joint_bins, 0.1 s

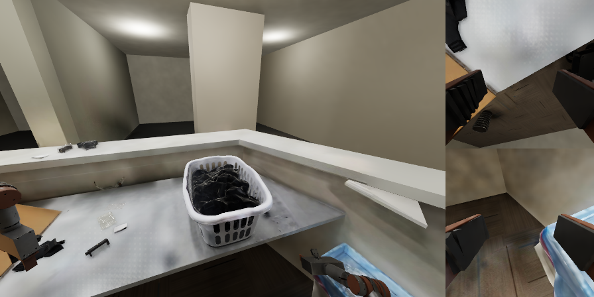R joints -101 79 112 -100 25 45 -11, 663 -445 -69, 75 2 -66, 1 -100 -1, 72. L joints -58 -10 61 -107 -82 94 -7, 502 708 165, -8 5 -99, -30 -95 -3, 72. Torso joints 504. Base. Head 0 21. Camera 136 0 732, 94 0 -35, 0 -100 0

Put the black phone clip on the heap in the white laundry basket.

128 128 128 128 128 128 128 254 128 128 128 128 128 128 128 254 128 132 126 126 128 128
